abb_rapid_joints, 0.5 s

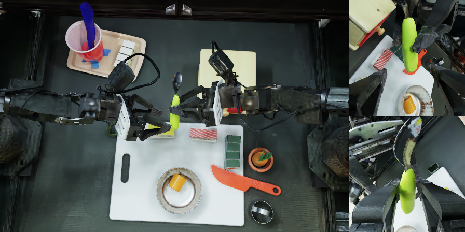R joints -16 -7 43 -37 -25 78, 63 -2 216, -2 96 -29, 68 -20 -70, 19. L joints 5 -11 44 -9 -8 -36, 36 26 201, 7 -90 -43, -68 -36 64, 57. Camera -143 -11 924, 25 1 -97, 4 -100 0
T_ROB_R: MoveAbsJ [-16.1,-6.6,43.1,-37.5,-25.3,77.9], vmax, fine, tool0;
T_ROB_R: g_MoveTo 18.9;
T_ROB_L: MoveAbsJ [4.8,-11.1,43.6,-8.9,-8.1,-36.4], vmax, fine, tool0;
T_ROB_L: g_MoveTo 57.5;

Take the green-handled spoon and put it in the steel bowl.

T_ROB_R: MoveAbsJ [0.8,-9.8,36.8,-33.7,1.5,59.6], vmax, fine, tool0;
T_ROB_R: g_MoveTo 0.0;
T_ROB_L: MoveAbsJ [4.6,-24.2,55.3,-9.8,-6.3,-35.6], vmax, fine, tool0;
T_ROB_L: g_MoveTo 61.6;
